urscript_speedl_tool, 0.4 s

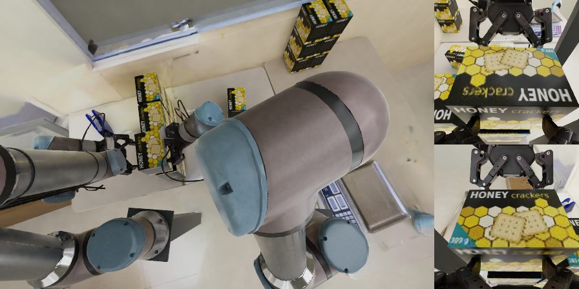R -231 782 218, -62 77 -14, -21 1 98, 88. L -336 780 196, 60 79 12, 20 0 -98, 88. Camera 1175, -4 96 29, 100 4 0

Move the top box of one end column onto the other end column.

speedl(in_tool([0.035, 0.000, -0.042, 0.00, 0.00, 0.00]), a=5) # right
rq_move(0) # right
speedl(in_tool([0.034, 0.001, -0.043, 0.00, 0.00, 0.00]), a=5) # left
rq_move(0) # left
